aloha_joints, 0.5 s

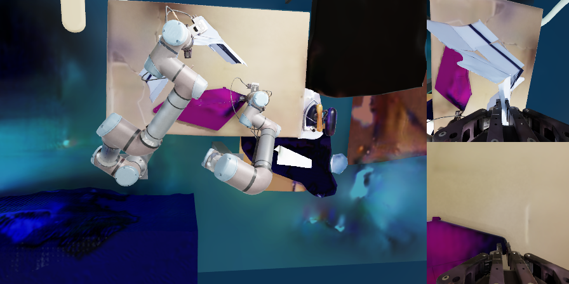R joints 61 -82 131 -140 -90 155, 430 -393 288, 0 0 -100, -6 -100 0, 11. L joints 54 -54 22 -68 -95 50, 655 -26 737, 9 -18 -98, 99 10 7, 9. Camera 419 1 1956, -15 -11 -98, 2 -99 11
[0.949, -0.946, 0.392, -1.190, -1.660, 0.866, 0.10, 1.061, -1.428, 2.288, -2.443, -1.572, 2.705, 0.12]

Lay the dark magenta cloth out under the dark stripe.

[0.949, -0.946, 0.392, -1.190, -1.660, 0.866, 0.00, 1.075, -1.401, 2.258, -2.441, -1.572, 2.697, 0.00]
